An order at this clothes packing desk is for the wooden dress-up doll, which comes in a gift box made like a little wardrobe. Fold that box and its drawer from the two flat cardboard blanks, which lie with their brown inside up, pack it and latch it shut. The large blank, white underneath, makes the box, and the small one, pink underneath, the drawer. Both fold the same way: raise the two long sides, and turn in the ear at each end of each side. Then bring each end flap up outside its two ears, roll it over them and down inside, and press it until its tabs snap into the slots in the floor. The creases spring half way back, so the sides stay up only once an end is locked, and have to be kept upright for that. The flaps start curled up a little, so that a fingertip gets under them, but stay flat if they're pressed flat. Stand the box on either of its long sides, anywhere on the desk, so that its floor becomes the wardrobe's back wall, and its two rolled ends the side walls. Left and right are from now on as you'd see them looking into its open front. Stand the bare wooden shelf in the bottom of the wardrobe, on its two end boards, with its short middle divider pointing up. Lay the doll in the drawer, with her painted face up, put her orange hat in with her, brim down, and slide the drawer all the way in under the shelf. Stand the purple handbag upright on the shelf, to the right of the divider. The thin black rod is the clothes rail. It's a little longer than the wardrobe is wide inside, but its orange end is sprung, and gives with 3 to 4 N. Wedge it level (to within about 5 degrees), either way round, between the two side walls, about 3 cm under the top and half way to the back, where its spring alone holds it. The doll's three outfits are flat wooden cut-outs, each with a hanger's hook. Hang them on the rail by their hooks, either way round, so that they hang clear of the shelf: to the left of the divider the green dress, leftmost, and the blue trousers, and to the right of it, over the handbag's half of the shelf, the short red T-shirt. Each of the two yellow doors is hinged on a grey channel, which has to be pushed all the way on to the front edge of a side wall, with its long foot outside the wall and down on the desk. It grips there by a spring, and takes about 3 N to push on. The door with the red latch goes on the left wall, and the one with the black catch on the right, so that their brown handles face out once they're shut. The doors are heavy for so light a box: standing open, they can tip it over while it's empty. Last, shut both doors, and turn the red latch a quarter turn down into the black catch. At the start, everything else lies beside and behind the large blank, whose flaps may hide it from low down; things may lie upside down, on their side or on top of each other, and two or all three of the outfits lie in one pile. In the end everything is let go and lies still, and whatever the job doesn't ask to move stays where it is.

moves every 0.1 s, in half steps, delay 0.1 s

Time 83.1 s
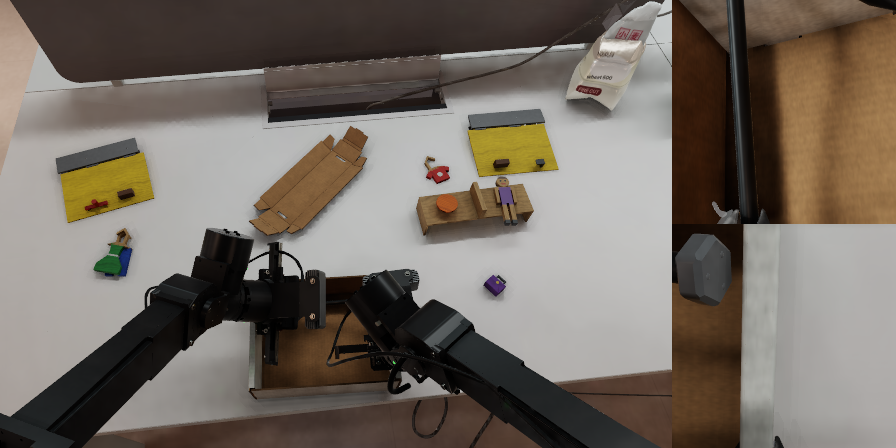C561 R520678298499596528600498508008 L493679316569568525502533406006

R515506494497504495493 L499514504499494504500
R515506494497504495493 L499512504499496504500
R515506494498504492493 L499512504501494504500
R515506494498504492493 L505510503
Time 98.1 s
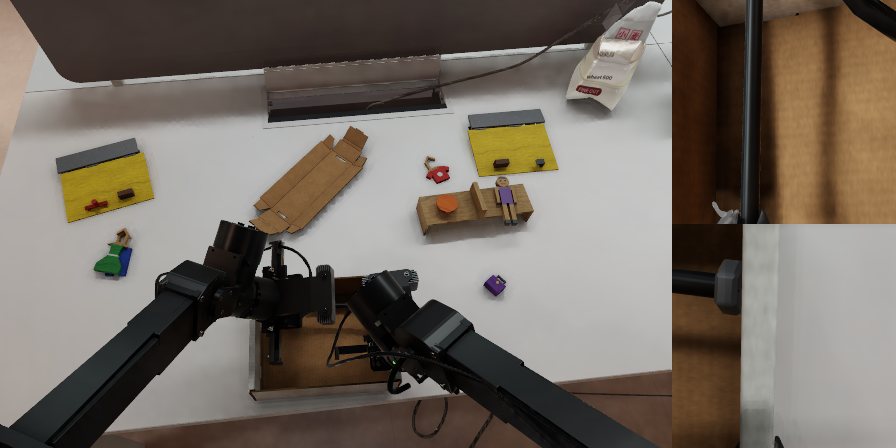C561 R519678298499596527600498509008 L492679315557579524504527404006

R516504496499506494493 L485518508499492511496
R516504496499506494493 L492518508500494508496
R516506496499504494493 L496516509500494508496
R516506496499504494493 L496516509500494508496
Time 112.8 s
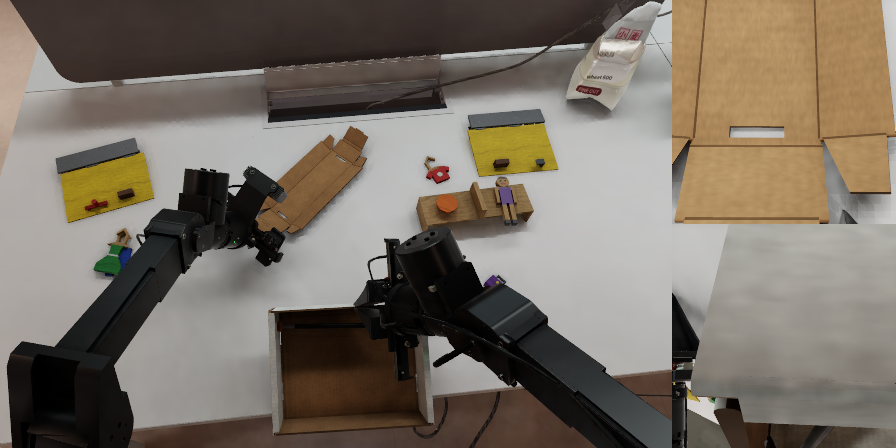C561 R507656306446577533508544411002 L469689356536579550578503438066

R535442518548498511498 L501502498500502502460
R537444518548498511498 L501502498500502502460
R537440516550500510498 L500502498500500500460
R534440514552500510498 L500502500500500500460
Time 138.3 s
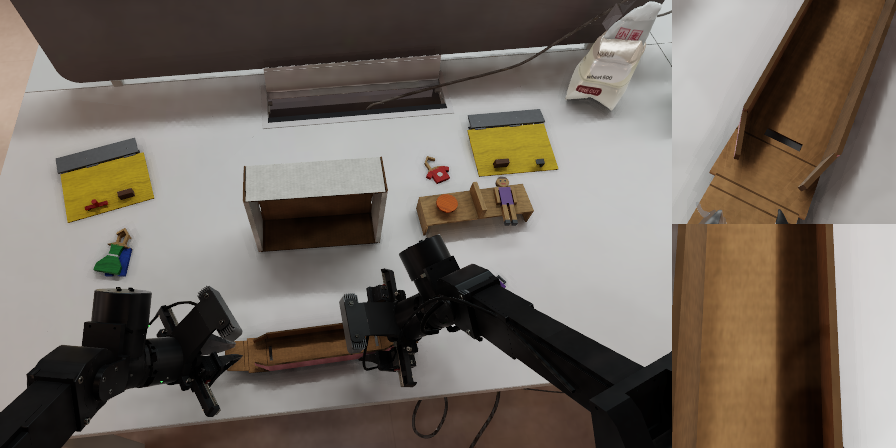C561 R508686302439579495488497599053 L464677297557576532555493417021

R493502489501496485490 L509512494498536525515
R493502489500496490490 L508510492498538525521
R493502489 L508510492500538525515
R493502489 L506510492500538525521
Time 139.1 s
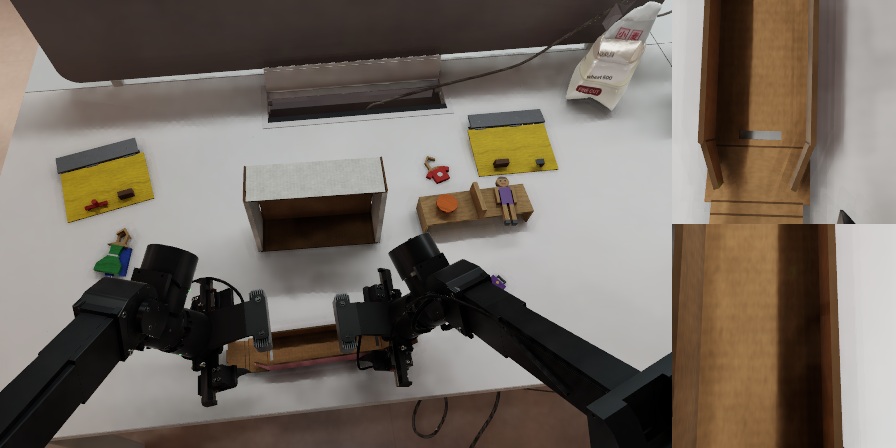C561 R508686302445584496489497599053 L467679297544589511517504402065

R493502489 L499502496
R493502489 L501502496
R493502489 L501502496
R493502489
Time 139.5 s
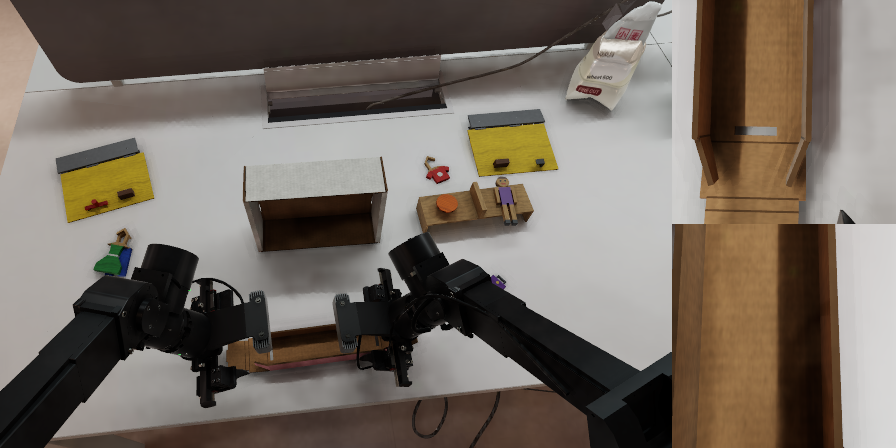C561 R508686302445584496489497599053 L467679297543589510517503401065

R491502490
R493502489
R493502489
R493502489
R493502489
R493502489
R493502489 L505514503501500498500
R493502489 L508526506501502496500
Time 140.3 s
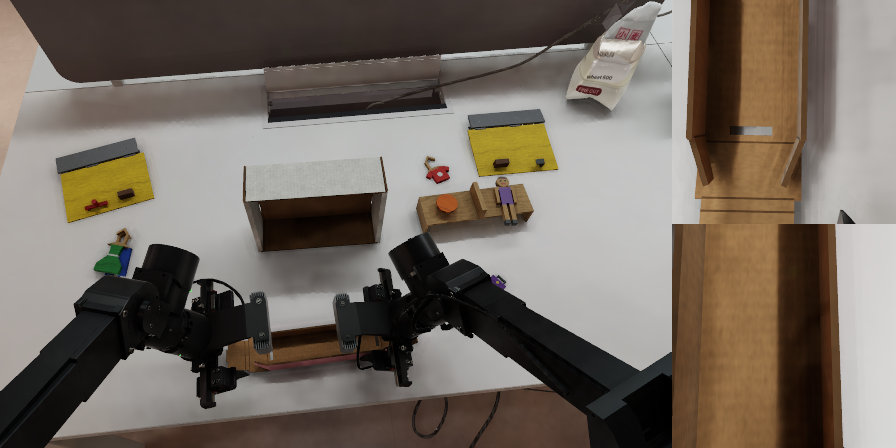C561 R508686302445584496489497599053 L467679297543590510516503401065

R493502489 L511534510500502494500
R493502489 L513534509502504491500
R493502489 L510518506502502493500
R493502489 L507506502
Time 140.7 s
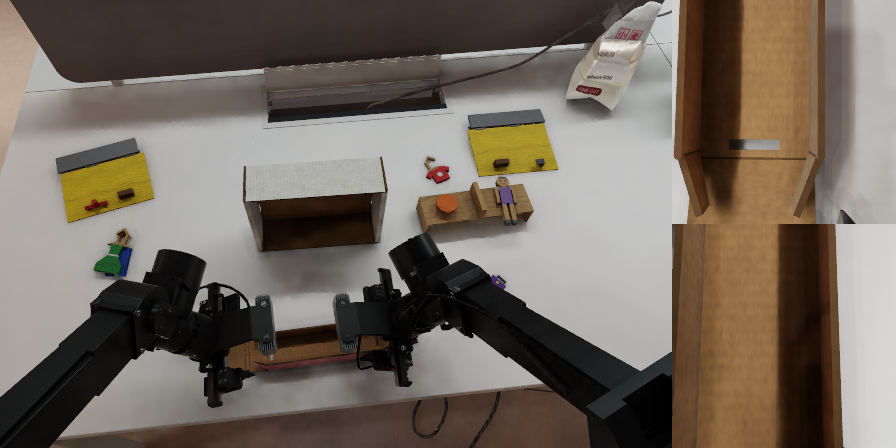C561 R508686302445584496489497599053 L468685298545589509515502401065

R493502489 L504498501
R493502489 L504498501
R491502490 L504498499499502496469
R493502489 L504498499499502496469
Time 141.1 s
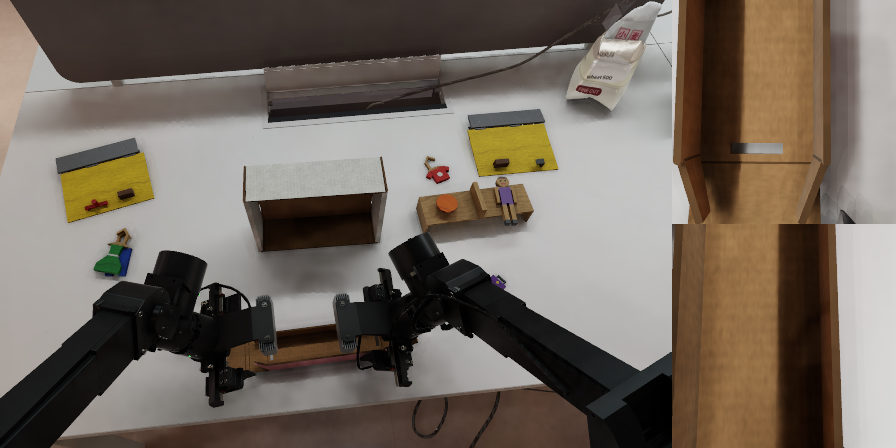C561 R508686302445584496489497599053 L468686298546588510515503401059

R493502489 L502498500500500498482
R493502489
R493502489
R493502489
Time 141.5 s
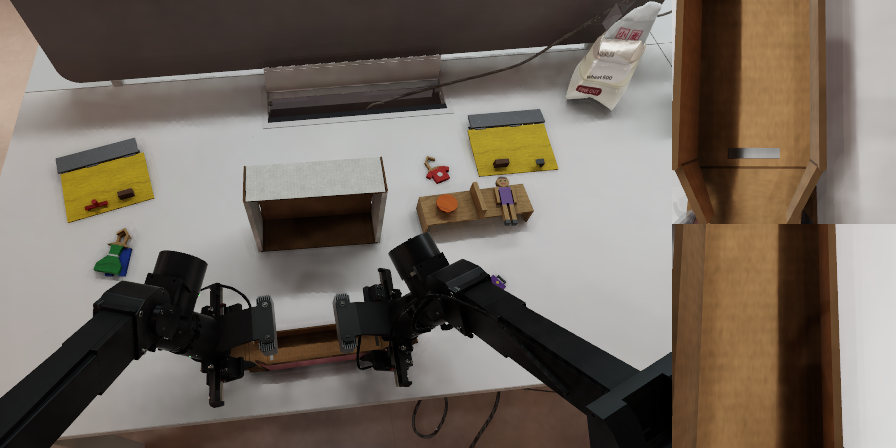C561 R508686302445584496489498599053 L469686298547588509515502401036

R491502490
R493502489
R493502489
R493502489 L504500501500500500494
R493502489 L511500501502500500494
R493502489 L515500502502500500491
R491502490 L517500504500500500494
R491502490 L496492499501500496483
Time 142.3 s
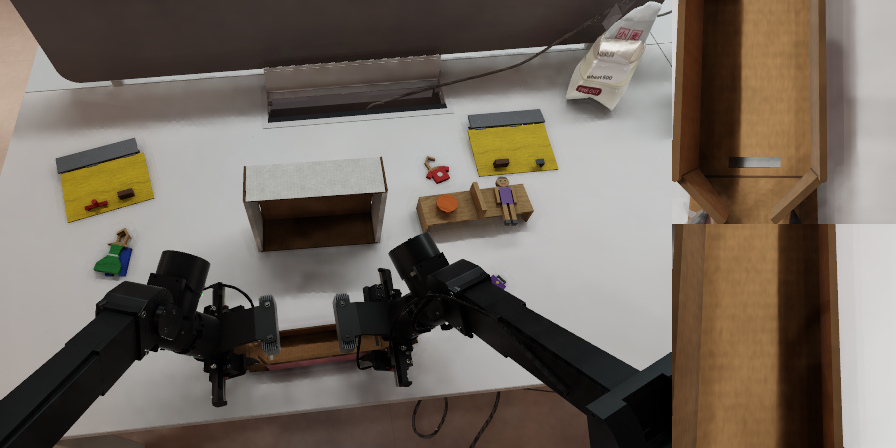C561 R508686302445584496489498599053 L470686298547588510515503401028

R493502489 L474482496502500491485
R493502489 L452470491503502479482
R491502490 L438464491503502472489
R491502490 L452472489502504477500
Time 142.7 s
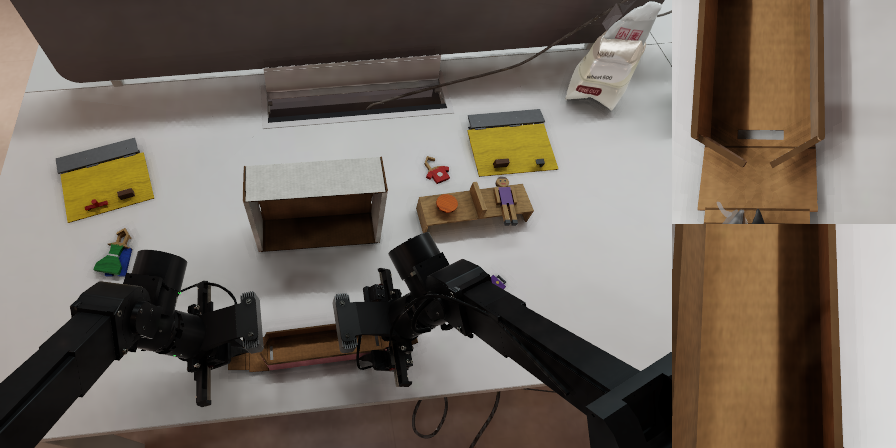C561 R508686302445584496489498599053 L465682298555583511516502401001

R493502489 L458498488505504472500
R493502489 L457520486505506464500
R491502490500494502490 L469542493505504470500
R491502490 L495556497504504483500
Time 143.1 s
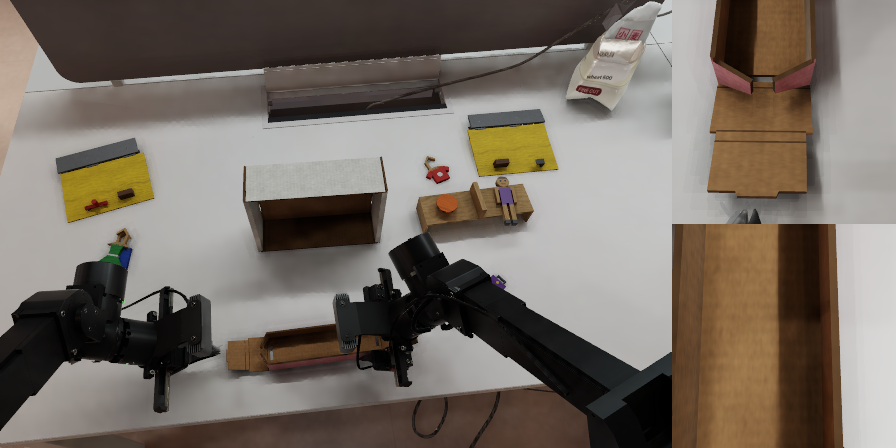C561 R508686302445584496489498599053 L457681297568572512517501401000

R493502489 L527536500504504491500
R493502489 L536512503
R493502489 L538486505
R491502490 L534472504
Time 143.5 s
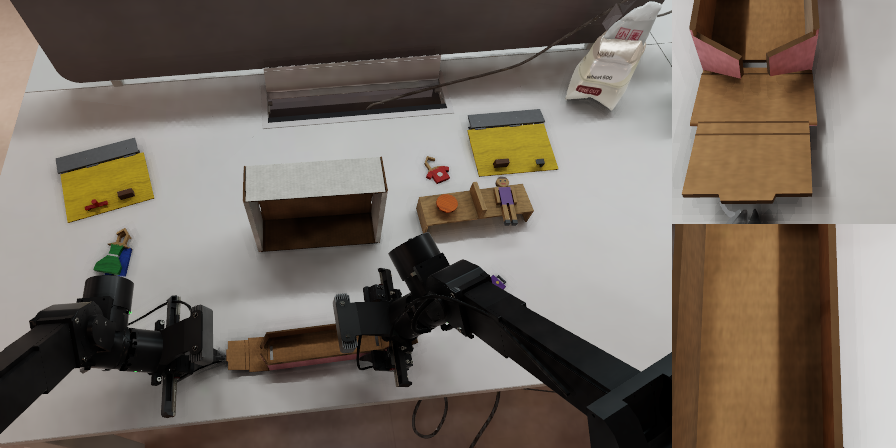C561 R508686302445584496489497599053 L459688297573567513515502401000

R491502490 L532462502
R493502489 L532460502
R493502489 L538468503
R491502490 L547476505
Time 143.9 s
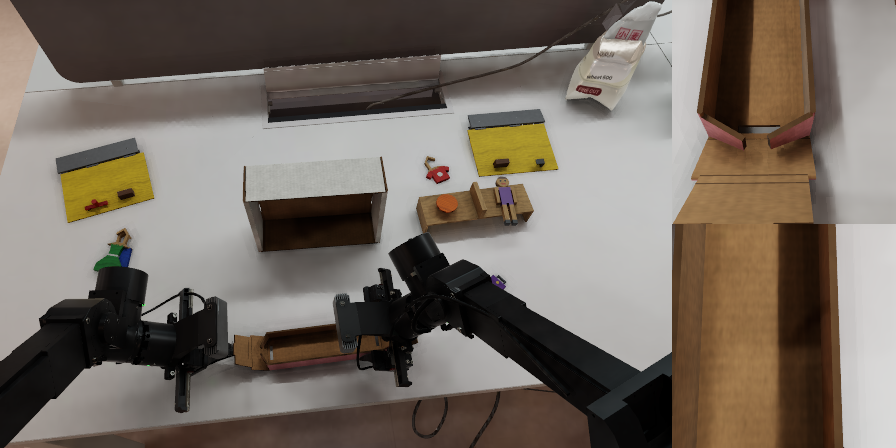C561 R508686302445584496489497599053 L465682298574566513515502401000

R493502489 L549492506
R493502489 L548502509
R493502489 L522492505
R491502490 L498478500503496503500
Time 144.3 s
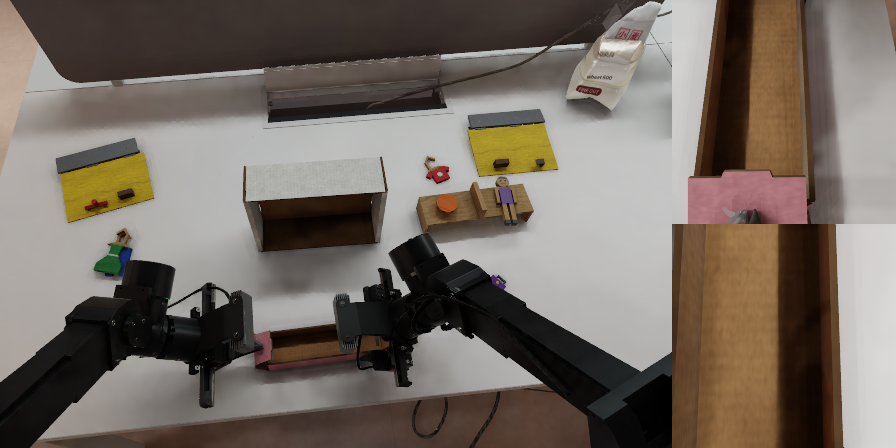C561 R508686302445584496489497599053 L473679298574566512515502401000

R491502490 L477482498507490511500
R493502489 L470492497513484517500
R493502489 L467504498514480521500
R493502489 L466504502515478521500
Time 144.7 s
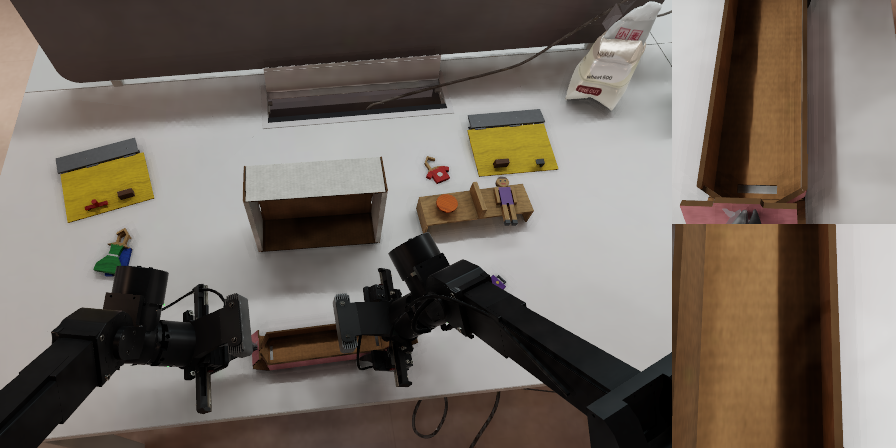C561 R508686302445584496489497599053 L470677297569569520520508402000

R493502489 L466502504517480520500
R491502490 L468504506517480520500
R491502490 L477502508512486516500
R493502489 L489500507480460493514
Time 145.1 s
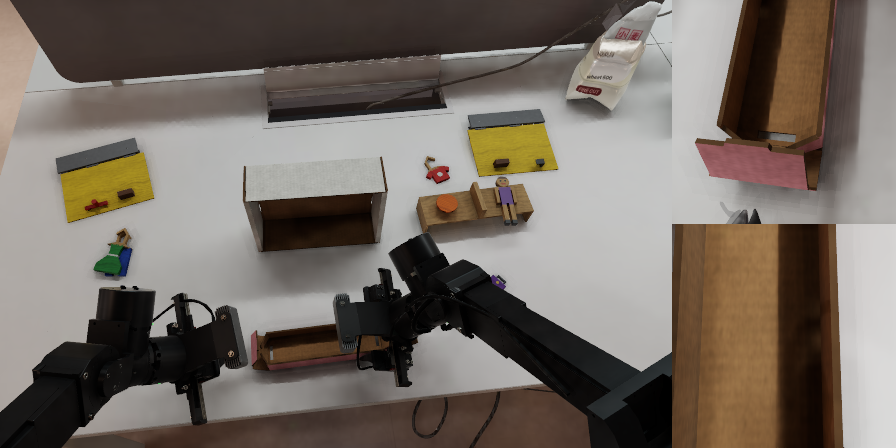C561 R508686302445584496489497599053 L465677297559574532529518406000

R493502489 L495500505450430473508
R493502489 L497502503433412463509
R491502490 L497500503430408460500
R491502490 L497500503428406458509
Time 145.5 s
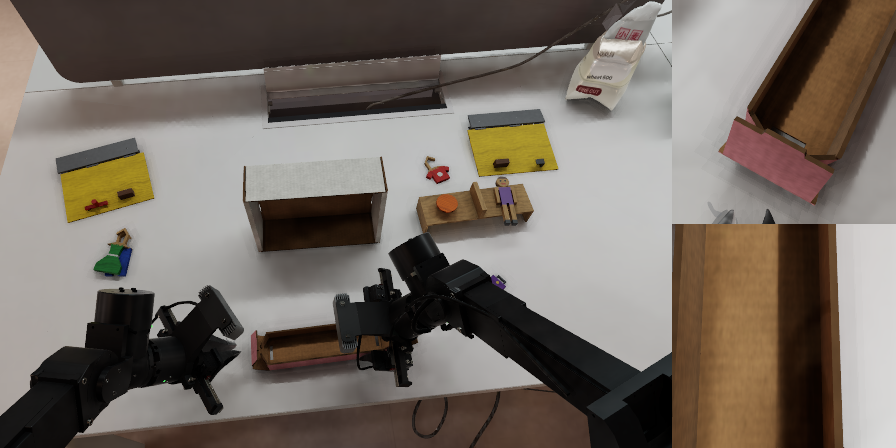C561 R508686302445584496489497599053 L463678298555576534565486425011

R493502489 L497500503428406458507
R493502489 L499500504428406458510
R491502490 L499500504428406458507
R491502490 L497508505454438474500
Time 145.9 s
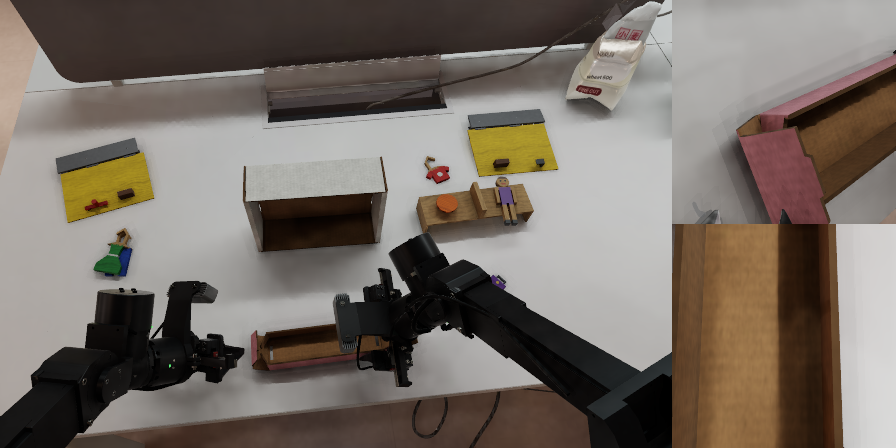C561 R508686302445584496489497599053 L463678297555577531583449478021

R493502489 L497514503481472490500
R493502489 L495518505496492499500
R491502490 L495520505
R491502490 L497518503
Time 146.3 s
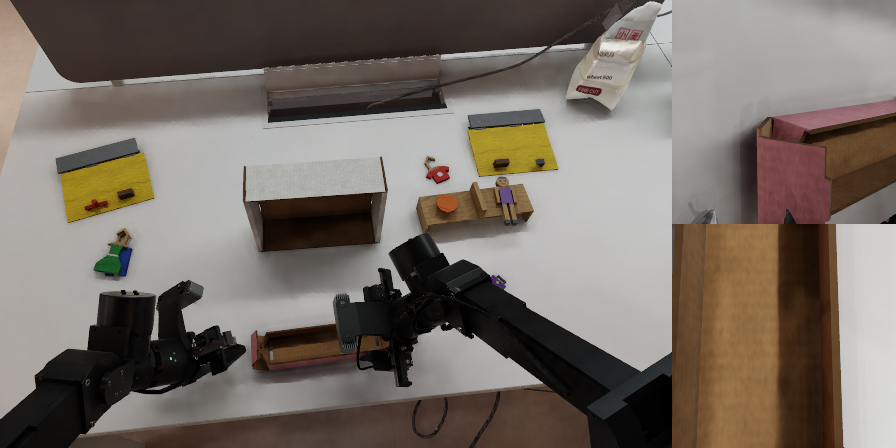C561 R508686302445584496489497599053 L463680297556577530578439511024

R493502489 L499516502
R493502489 L497512505
R491502490 L497508505
R493502489 L497504503
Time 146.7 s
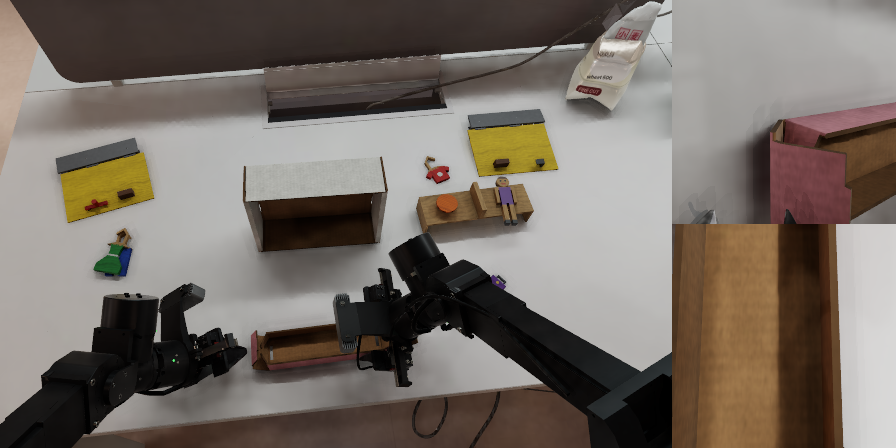C561 R508686302445584496489497599053 L463682297556577530578439512024

R493502489 L497504503
R493502489 L499504502
R493502489 L499504502
R491502490 L497504503
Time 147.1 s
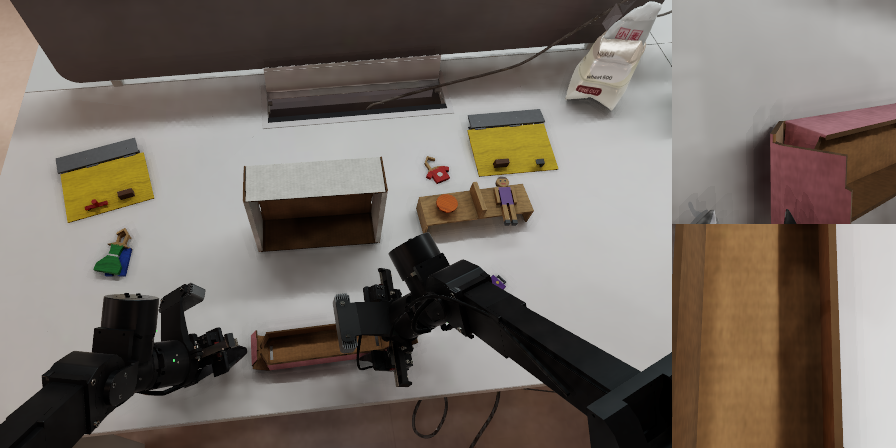C561 R508686302445584496489497599053 L463682297556577530578439512024

R491502490 L496502501
R493502489
R493502489
R493502489
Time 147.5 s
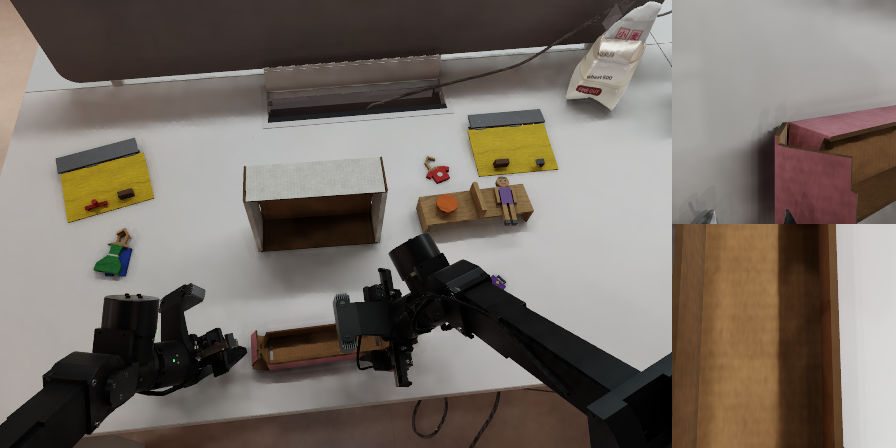C561 R508686302445584496489497599053 L463683297555577530579439512024

R491502490
R491502490
R493502489 L515500501
R493502489 L529502501501500504500
R491502490 L537504501
R493502489 L533506502
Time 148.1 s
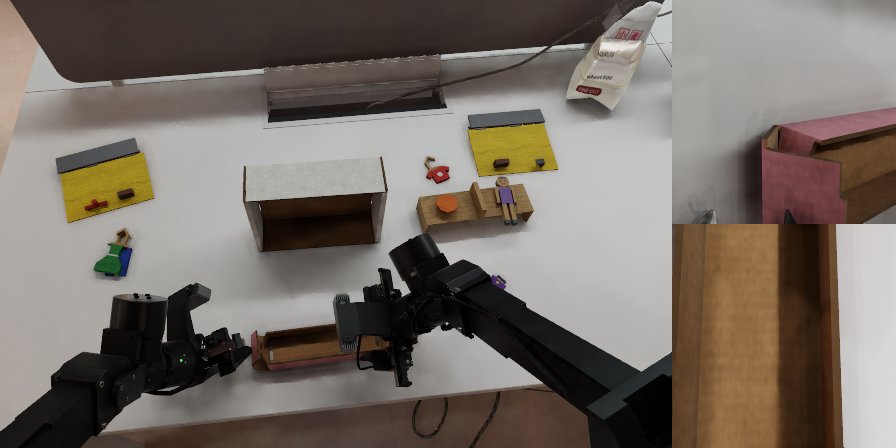C561 R508686302445584496489497599053 L466683297554578531580440511024

R493502489 L525504502
R491502490 L519500501
R493502489 L513498501
R491502490 L511500501498500499500
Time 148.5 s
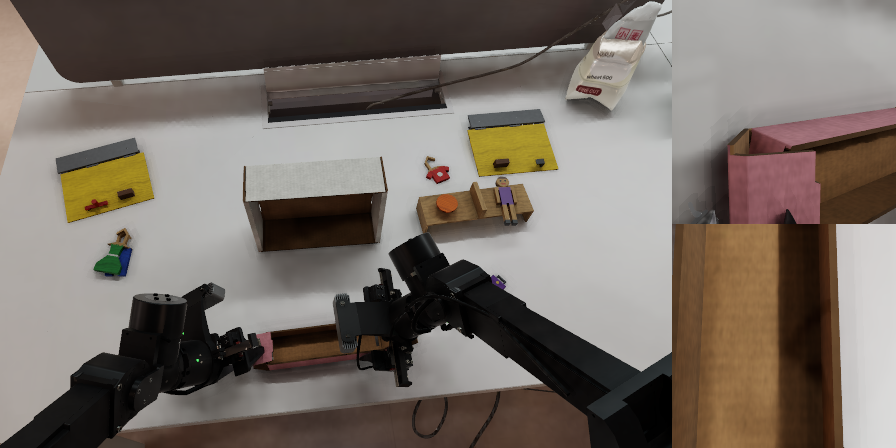C561 R508686302445584496489497599053 L470683298553578532580441512024

R491502490 L513496501499500494500
R493502489 L517492502500500492500
R493502489 L525490502501502485500
R493502489 L533490502501502481500
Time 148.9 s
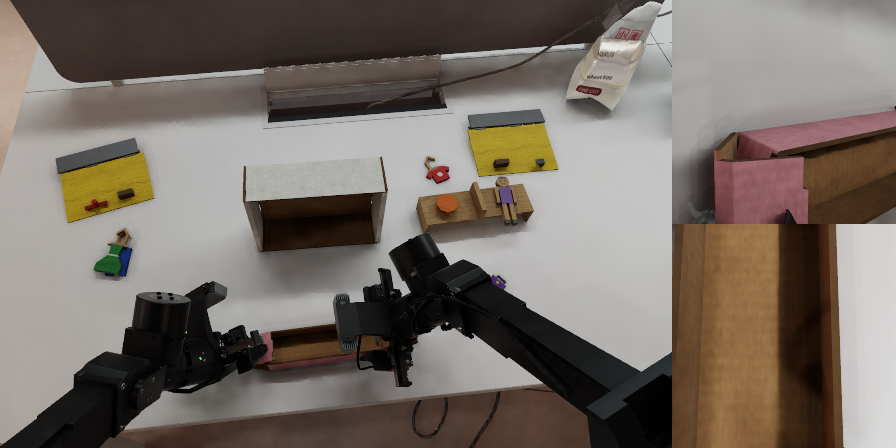C561 R508686302445584496489497599053 L471683298555577532578439513024

R491502490 L529490499502504485500
R491502490 L522490499501504489500
R491502490500494502490 L517492496500506492500
R491502490500494502490 L516494496499506504500
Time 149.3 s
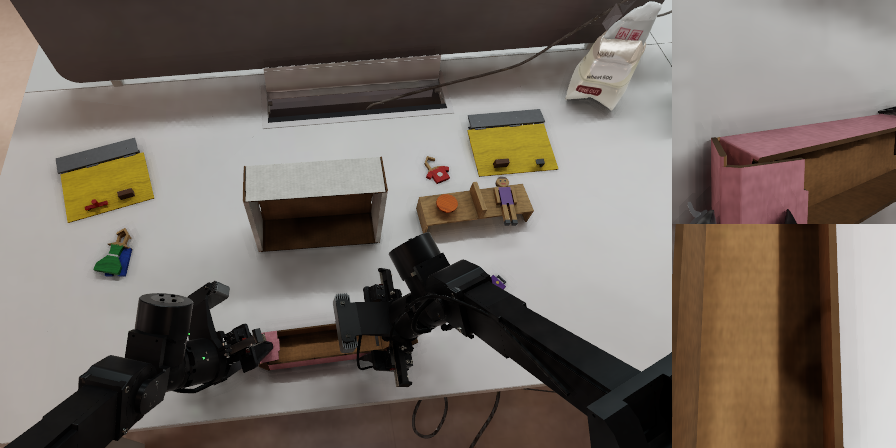C561 R508686302445584496489497599053 L473683299557575533575436514025

R491502490500494502490 L517496496498506515500
R491502490499494502490 L516500496498504523500
R491502490499494502490 L511504495496504526500
R491502490499494502490 L507506496496502526495
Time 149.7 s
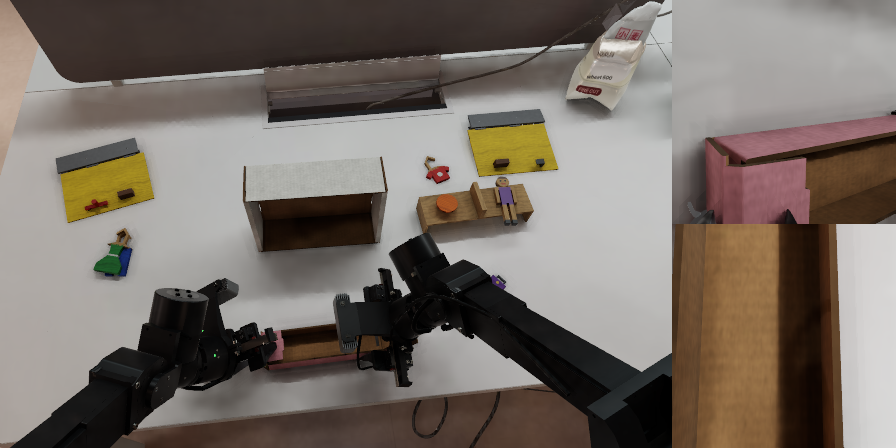C561 R508686302445584496489497599053 L474683299549581532582445514025

R491502490499494502490 L505508495494502526495
R491502490500494502490 L503508495501498531495
R491502490500494502490 L501512496509494537500
R491502490500494502490 L500514494514492540495
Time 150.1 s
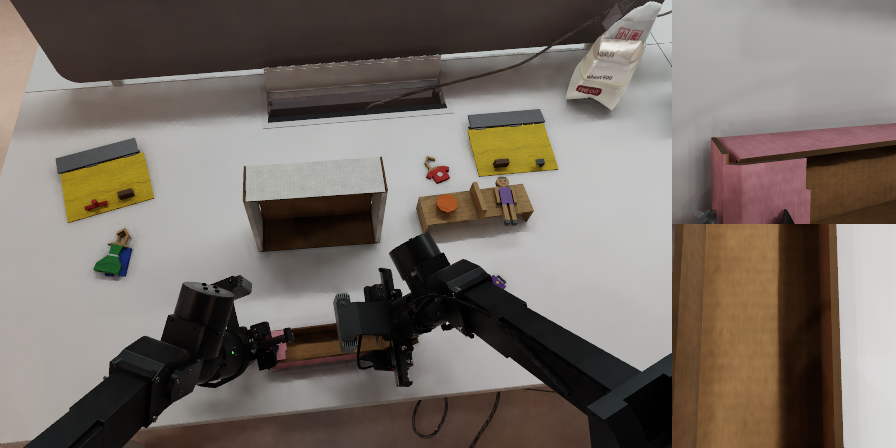C561 R508686302445584496490497599053 L474683299534588533591460514023

R491502488499494502490 L500516494516492539505
R489502488500494502490 L497518495515492535500
R489502488500492502490 L495520495515494533500
R489502488500492502490 L495522495513494534504
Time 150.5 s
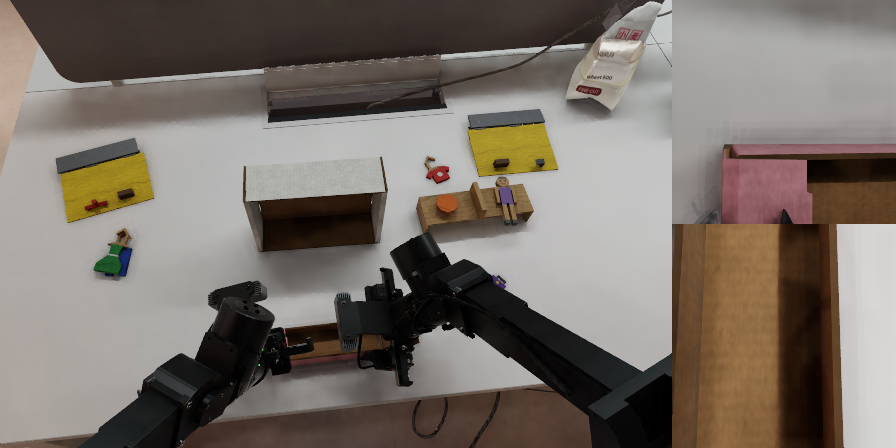C561 R508686303446584497490498600053 L474682300512588546597480514022

R489502488501492504490 L493524496513496536500
R489502488499492504490 L489528497506498532490
R489500488501492504490 L484534496495498528500
R486500487499492504490 L487534489490500517500
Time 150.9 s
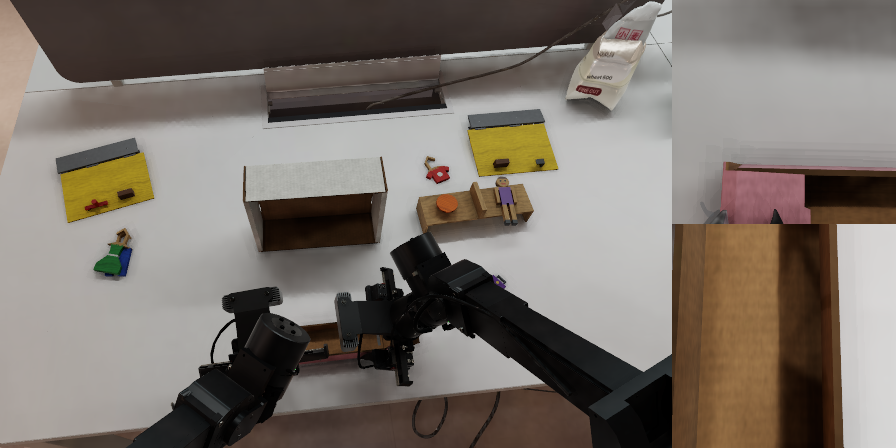C561 R509686303446584497491497600053 L474681302495583556599495515015

R486502487499490504490 L487534483488502509500
R488502486499490504490 L488534478485502508500
R486500487501490504490 L490534478485502506500
R486500487501490504490 L488534476485502506489
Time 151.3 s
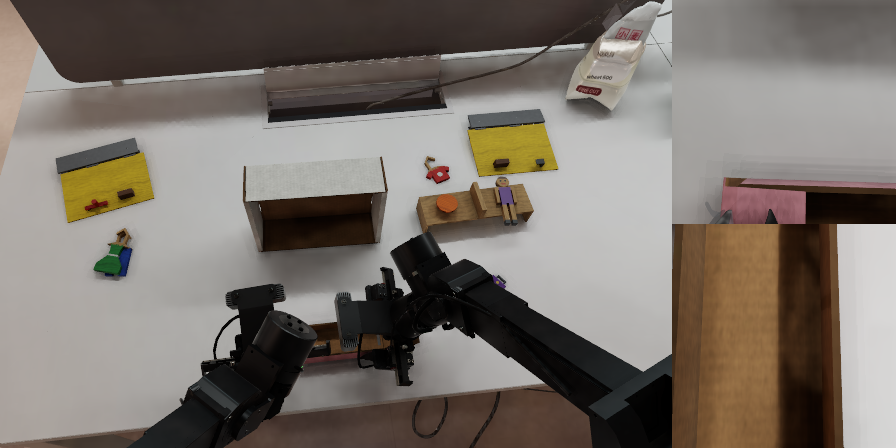C561 R509686303446584497491498600053 L473681303491581557599500516011

R488502486501490504490 L486534477485502506489
R488502486501492504490 L485534475485502508500
R486502487499492504490 L485534475485502508500
R486502487499490504490 L484534475485502508500
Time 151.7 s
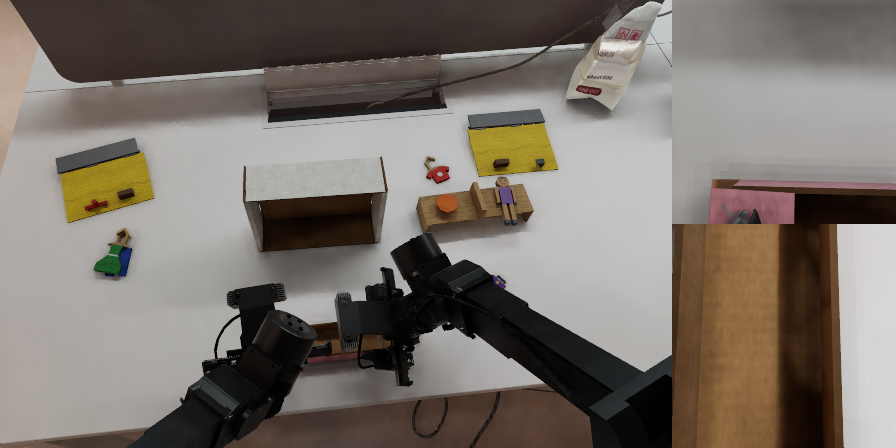C561 R509686303446584497491497600053 L474681304492581558599499516000

R486500487499490502490 L484534475485502508500
R486500487499492504490 L485534475485502508500
R488502486501492504490 L485534475483502508500
R486502487501492504490 L485534475483502508500
